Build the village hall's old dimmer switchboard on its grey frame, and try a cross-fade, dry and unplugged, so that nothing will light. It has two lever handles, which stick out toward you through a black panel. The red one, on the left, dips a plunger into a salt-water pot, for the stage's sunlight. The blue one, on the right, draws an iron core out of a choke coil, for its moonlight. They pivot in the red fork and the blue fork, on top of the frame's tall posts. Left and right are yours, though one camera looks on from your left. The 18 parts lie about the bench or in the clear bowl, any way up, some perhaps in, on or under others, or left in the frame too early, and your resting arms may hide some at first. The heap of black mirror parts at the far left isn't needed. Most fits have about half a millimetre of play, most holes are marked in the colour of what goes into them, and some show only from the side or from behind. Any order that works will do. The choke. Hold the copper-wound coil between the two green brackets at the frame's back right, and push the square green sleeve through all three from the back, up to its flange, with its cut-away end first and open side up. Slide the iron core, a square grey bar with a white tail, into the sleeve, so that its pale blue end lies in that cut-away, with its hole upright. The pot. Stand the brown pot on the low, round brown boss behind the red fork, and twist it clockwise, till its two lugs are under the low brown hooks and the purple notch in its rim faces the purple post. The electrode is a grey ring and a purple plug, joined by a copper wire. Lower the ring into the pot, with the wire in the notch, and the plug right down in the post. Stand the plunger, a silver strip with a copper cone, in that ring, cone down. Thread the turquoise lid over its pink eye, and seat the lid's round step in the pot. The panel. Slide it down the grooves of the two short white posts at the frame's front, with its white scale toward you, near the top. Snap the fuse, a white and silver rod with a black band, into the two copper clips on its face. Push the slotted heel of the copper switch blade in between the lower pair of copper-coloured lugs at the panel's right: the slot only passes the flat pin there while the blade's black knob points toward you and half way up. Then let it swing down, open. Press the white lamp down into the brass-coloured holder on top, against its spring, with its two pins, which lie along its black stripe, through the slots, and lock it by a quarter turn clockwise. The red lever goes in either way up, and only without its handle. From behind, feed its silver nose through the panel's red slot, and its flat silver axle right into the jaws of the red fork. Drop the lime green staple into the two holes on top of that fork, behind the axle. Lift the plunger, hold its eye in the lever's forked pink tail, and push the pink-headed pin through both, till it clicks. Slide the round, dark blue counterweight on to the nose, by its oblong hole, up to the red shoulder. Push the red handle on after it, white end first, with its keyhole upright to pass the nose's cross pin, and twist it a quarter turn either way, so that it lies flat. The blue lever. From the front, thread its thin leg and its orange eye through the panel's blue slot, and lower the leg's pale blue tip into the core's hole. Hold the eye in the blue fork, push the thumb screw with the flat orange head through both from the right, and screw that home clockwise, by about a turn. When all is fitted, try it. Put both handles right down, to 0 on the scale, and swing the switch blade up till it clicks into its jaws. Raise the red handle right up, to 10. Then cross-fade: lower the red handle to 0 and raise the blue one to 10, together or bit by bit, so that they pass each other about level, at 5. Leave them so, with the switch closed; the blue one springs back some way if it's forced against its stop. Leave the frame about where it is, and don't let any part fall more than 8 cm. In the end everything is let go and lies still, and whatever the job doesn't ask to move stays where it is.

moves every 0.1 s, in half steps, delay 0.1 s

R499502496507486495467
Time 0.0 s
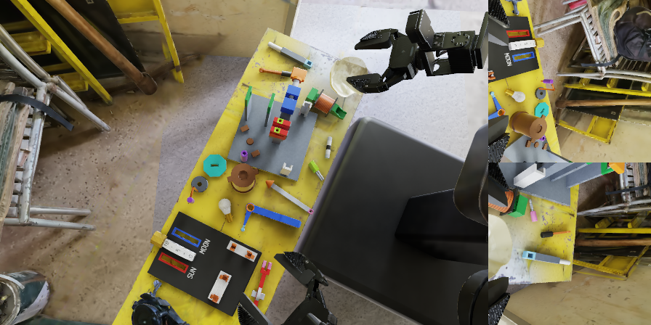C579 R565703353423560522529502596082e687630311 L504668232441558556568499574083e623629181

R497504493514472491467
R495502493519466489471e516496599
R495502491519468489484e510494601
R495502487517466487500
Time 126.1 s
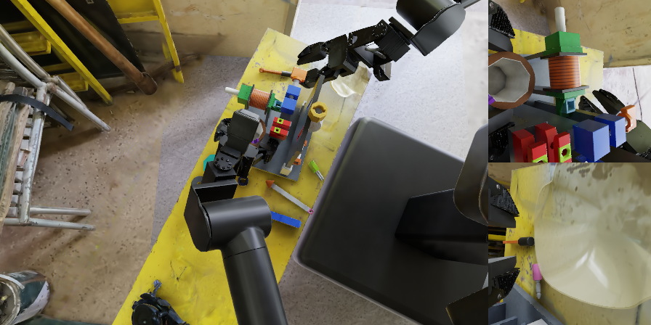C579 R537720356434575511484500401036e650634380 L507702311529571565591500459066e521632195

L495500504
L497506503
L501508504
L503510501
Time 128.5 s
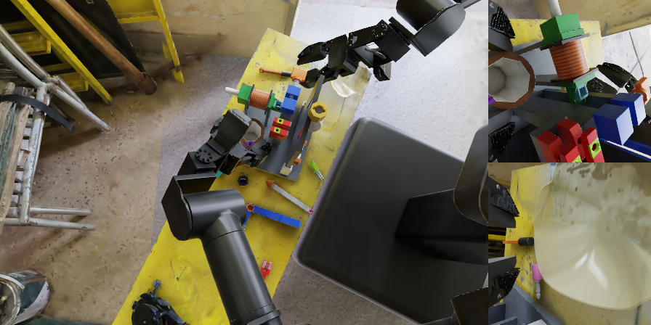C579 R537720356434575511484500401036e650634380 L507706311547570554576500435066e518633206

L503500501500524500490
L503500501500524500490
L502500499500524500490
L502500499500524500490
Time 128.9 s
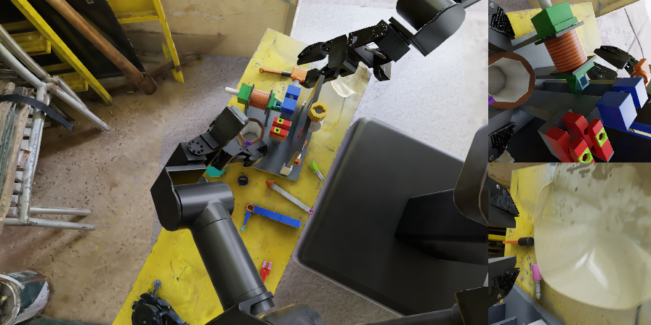C579 R537720356434575511484500401036e650634380 L508706310555570546564500423066e516632213

L502500499498522501490
L503500501498512501490
Le503506514
Le505506507
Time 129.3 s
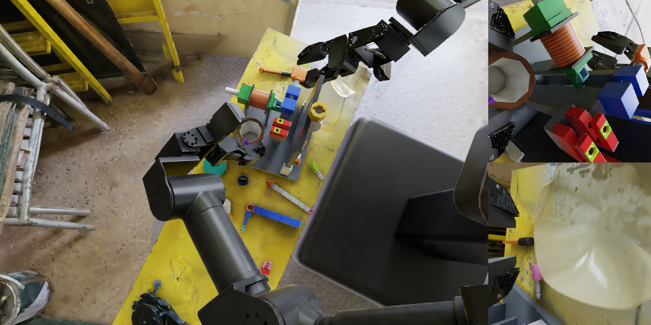C579 R537720356434575511484500401036e650634380 L508706310560570539554500416066e515632219

hold
hold
hold
R488512502503500501500
R481522505
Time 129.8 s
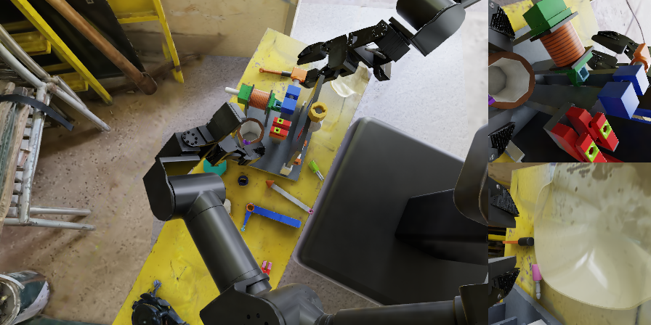C579 R536720357434574512484501401036e649635379 L508706310560570539554500416066e516633219

R482526504
R488518507
R489514504
R490512502
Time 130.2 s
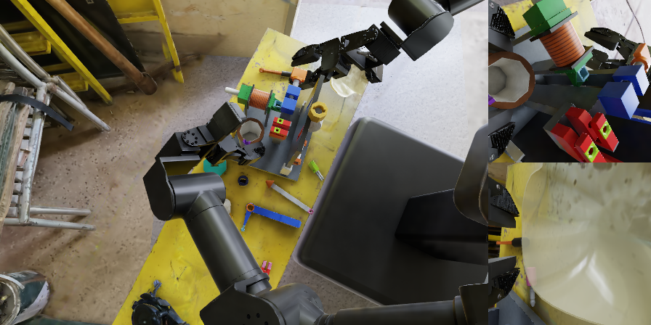C579 R534724357434574512484501401036e647638377 L508706310560571539554500416066e516633219

R490514502
R490512502
R491512504
R493510503
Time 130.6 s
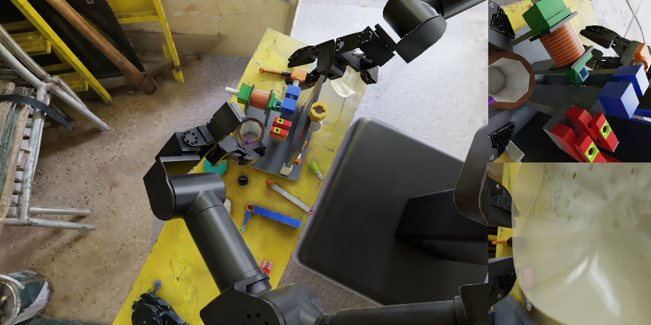C579 R531726358434574512484501401036e645640376 L508706310560570538554500416066e516633219

R496508501501500502464
R498502501501500502464
R502502499500500500473
R502502499499500498487
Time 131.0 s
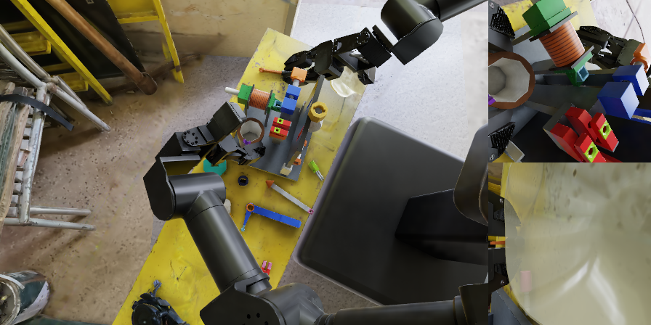C579 R530727358433573512484502401013e645641376 L508706310560570539554500416066e516633219

R502502499499500498487
R502502499499500498487
hold
hold
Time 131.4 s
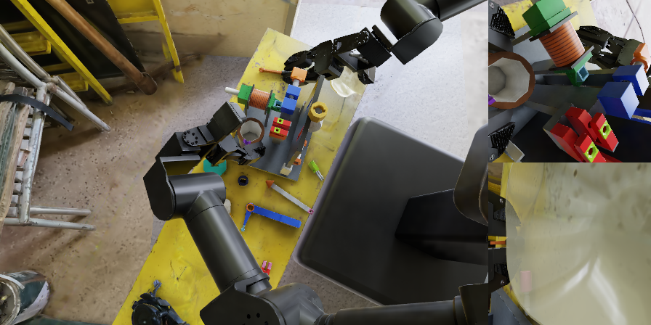C579 R530727358434574512484502401013e645641376 L508706310560570539554500416066e516633219

hold
hold
hold
R505472496 L500500500500502500514
R506442493499500496490 L500500500500500500511
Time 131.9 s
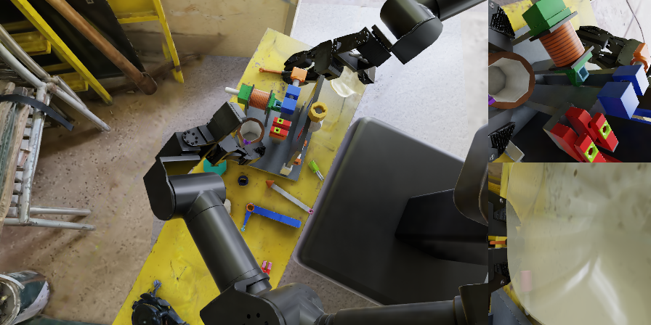C579 R531727358434575512484502401013e645640376 L508706310560570538554500416066e516633219

R512428481496502491490 L482488487500498500509
R519430470494504483490 L460476472500492500500
R515448471495502487490 L458476473499492503500
R512460476498502488490 L457486465497486503500
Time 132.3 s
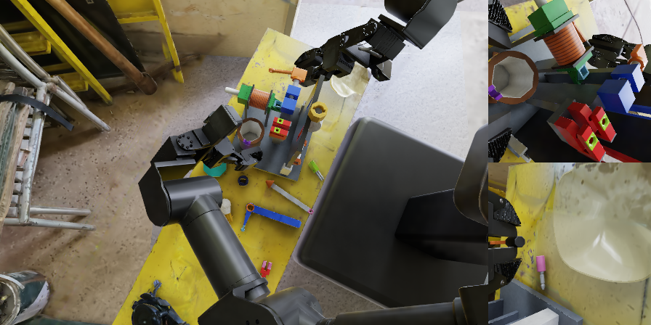C579 R537715353444582510482500402013e644637379 L504703307559570540556500417075e515631215

R526474471495504481490 L454494451497478503500
R520474467495504481490 L449498444497476503500
R517474472496504482490 L453500443497476503460
R524474467495504481490 L451500444497474503460
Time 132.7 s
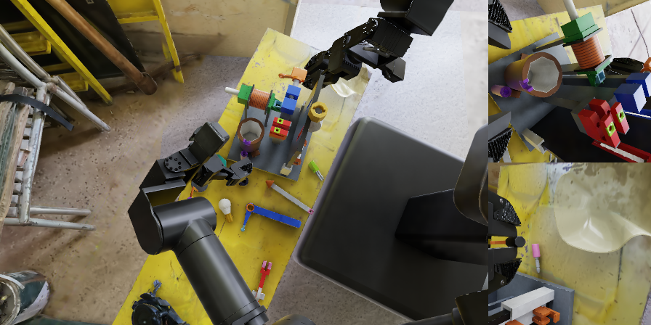C579 R543713347457590509479500402013e640638379 L498702299553572546566500425074e515629207

R521476471496504482490 L451504444494474502465
R520478469495504481490 L454502445495474504480
R528480466493506477490 L451500444495474504494e519494448
R525482469495506481490 L453502443495476504500e520496456
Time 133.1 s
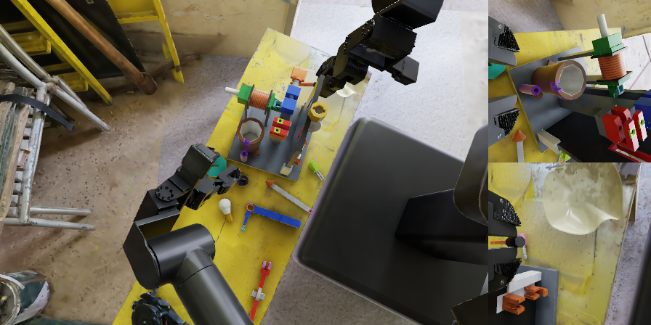C579 R550708340473596506476500403013e635641378 L489702289543574552578499437037e517627197

R524484467495506481490 L454502445497474503500
R528484462493506477490 L450502440497472503500
R523484464494506479490 L452502441495474504500
R519486459495506481490e462496506 L456502446495476504500
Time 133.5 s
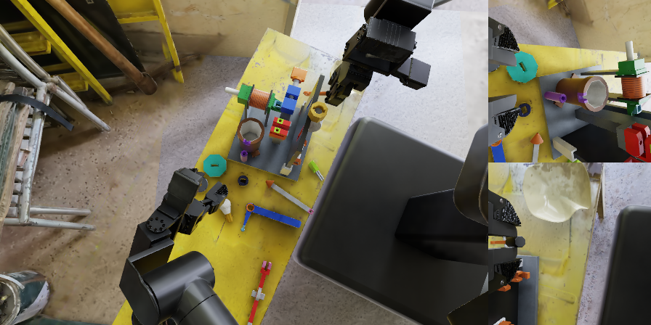C579 R557705333489599503472500404013e630643376 L480702278532576557588499452037e521625188

R517488453496504482490e459492509 L460500451497478503500
R515488460496502484490 L461500453496480501500
R510490464498502488490 L468500461496484501500
R502494471499504492490 L471500468497486503500
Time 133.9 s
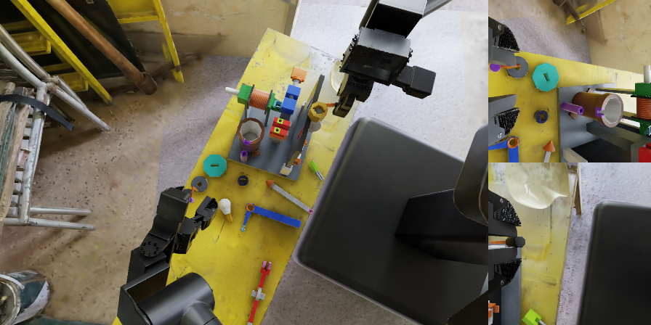C579 R561703325502600500470500405013e623643376 L474703270523577559594499465037e522622183

R498498473e469484514 L477500472499488503500
R497498480499502496490e469474525 L481500477499490503500
R496496489 L484500480498492501500
R496498489 L485498482498494501500
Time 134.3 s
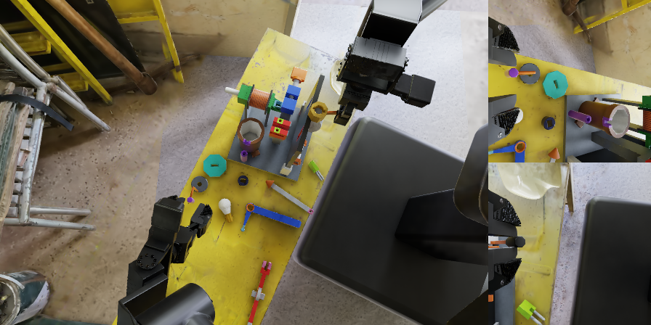C579 R561702319506600499469501405013e617641377 L470703266518578560596500472037e524621180

R496500489e481484513 L484498485
R496500491499502498490e475476518 L483500483499494503500
R497498493 L486500484499494503500
R496498491 L486498486498494501500
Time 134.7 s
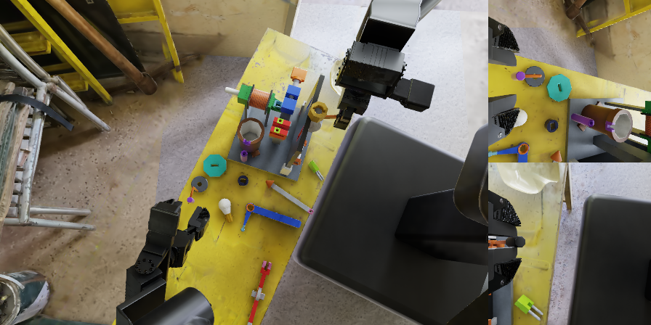C579 R561702317507600498469500405013e614639379 L469703264516578560597500474037e524620180

R497498493e480480514 L489498489
R495498498e482478515 L491498493
R496498506 L491498493e506506498
L492498495
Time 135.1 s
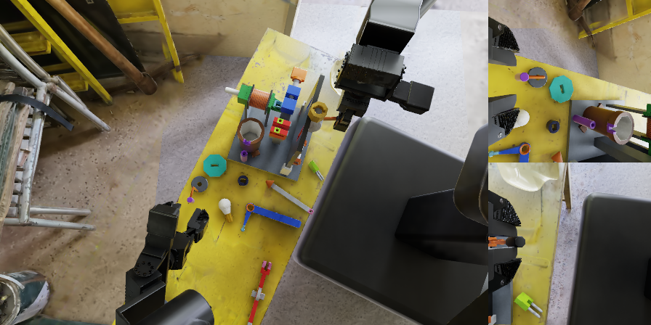C579 R561702316507600498469501405013e612637380 L468703263515579560597500475037e524620179

L492500496
L495500498
L495498498
hold
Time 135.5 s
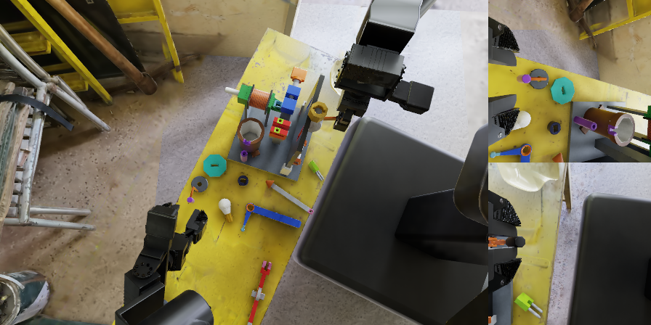C579 R561702316507600498469501405013e612637380 L468703263515579560597500476037e524621179

hold
hold
hold
hold
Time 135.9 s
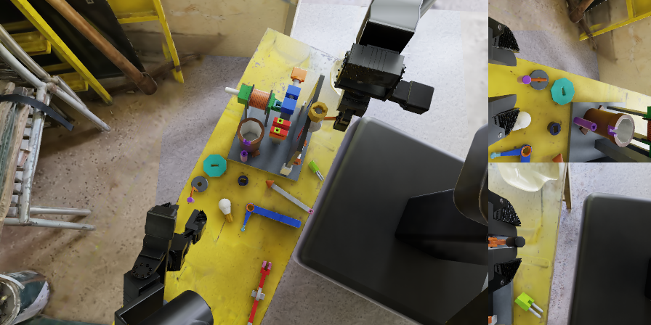C579 R560702316507600498468501405013e611637381 L467703262514579560597500476037e524621179

hold
R498498501
R494502502
R493506503500502500490e480476516
R491508504e477470517
R493508509
R496510506
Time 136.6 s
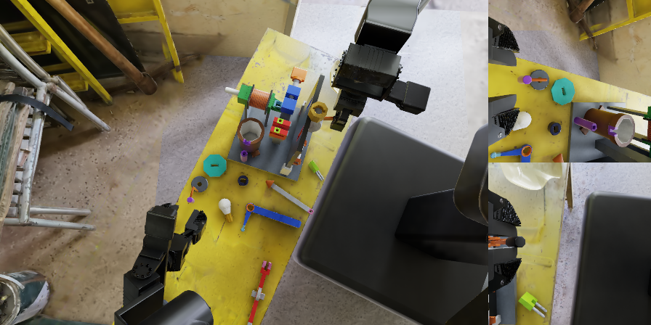C579 R559703317506600498468500405013e609633383 L467703262514579560597500476037e524621179

R495510504
R493508503e483484506
R491508504e479480508
R490510508
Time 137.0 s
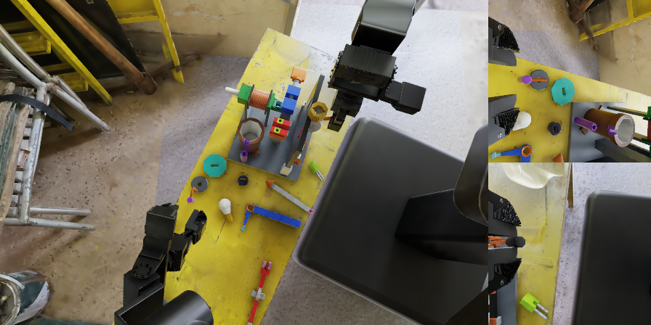C579 R558704317507600498468500405013e607632383 L467703262514579560597500476037e524621179

R489512511
R488510509
R483512513
R478512515e484486504
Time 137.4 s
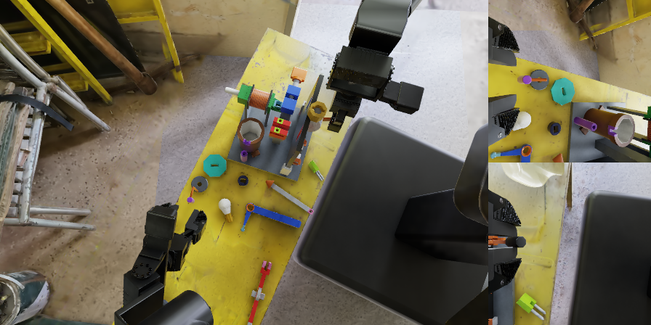C579 R558706317508600497469500405013e605631384 L467703262514579560597500476037e524621179

R478510517503504503490e483482506
R477506519506506504490
R477504519506506504490
R477504517504504505490
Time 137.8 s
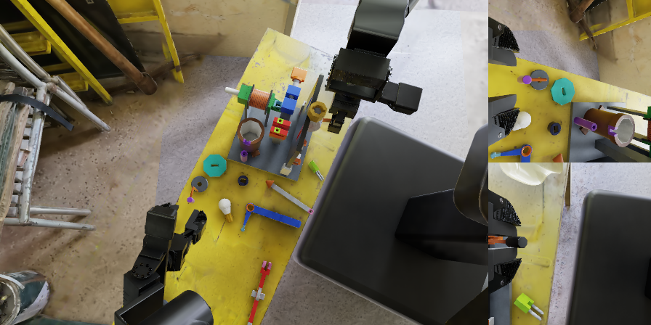C579 R558707316509600496469499405014e604629384 L467703262514579560597500476037e524621179

R477504517504504505490
R477502517504504505490
R477502517504504505490
R477502517504504505490
R477502517504506505490
R477502517504506505490
R477502517504506505490
R477504517504504505490
R477504517504504505490
R477502517504504505490
R484498514503504501490
R492494512500502500490
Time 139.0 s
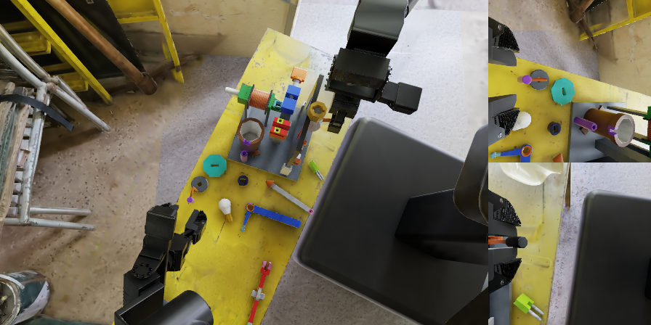C579 R558707316510599496470499405013e604629384 L467703262514579560597500476037e524621179

R498490507499498498490
R505486502497496497490
R506492498
Re496490506
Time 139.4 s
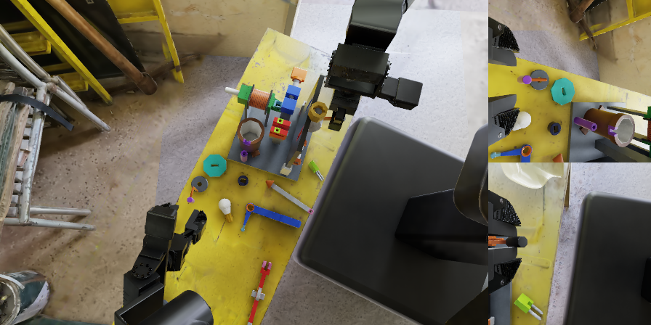C579 R559705317511599495471499404013e603628385 L467703262514579560597500476037e524621179

Re495492504
hold
hold
hold
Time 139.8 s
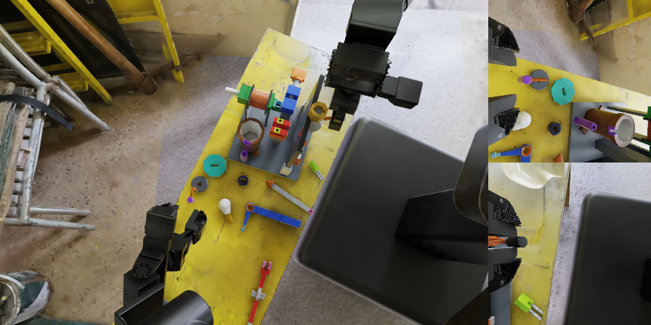C579 R558705317511599495471498404013e603627385 L467703262514579560597500476037e524621179

R502502499503502501490
R500506500505506502490
R500506500
hold
hold
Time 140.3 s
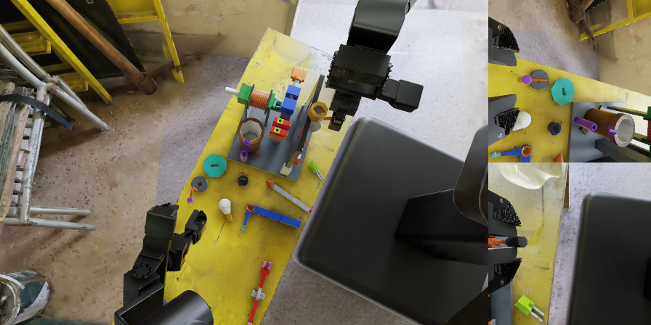C579 R559705317510599496469500405013e603627385 L467703262514579560597500476037e524621179

hold
hold
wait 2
R500502500499498503490
R498504501
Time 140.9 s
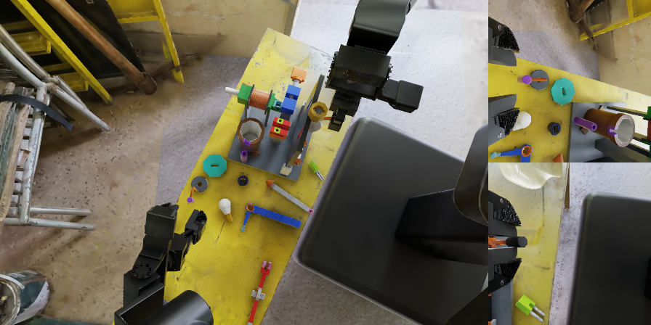C579 R558706317509599497469500405013e603627385 L467703262514579560597500476037e524621179

R499506503
R495506504
R493506505
R493506503
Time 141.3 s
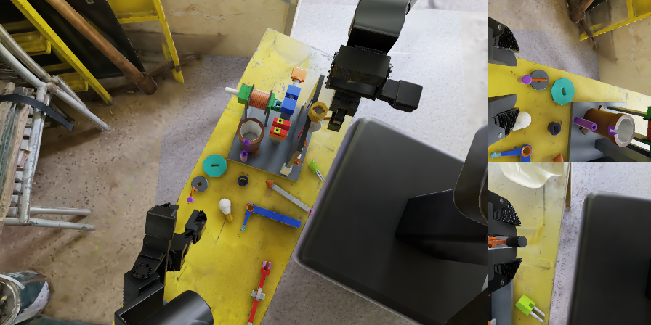C579 R558706317509600496469499405013e603627385 L467703262514579560597500476037e524621179

R494504502e491490504
R496502501e491490504
hold
hold
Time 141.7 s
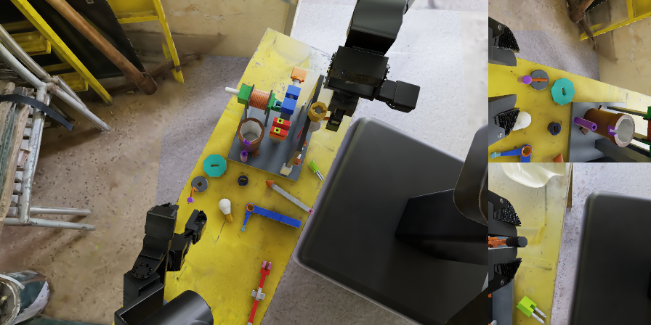C579 R557707318509600497469500405013e602626385 L467703262514579560597500476037e524621179

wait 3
R496500501
R494502502
R493506503
R493506503503502501490
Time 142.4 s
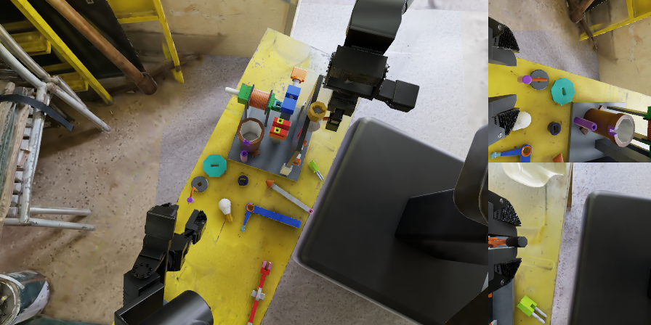C579 R557707318509600496469499405013e602626385 L467703262514579560597500476037e524621179

R493506503
R493506505
R493504505
R495504504
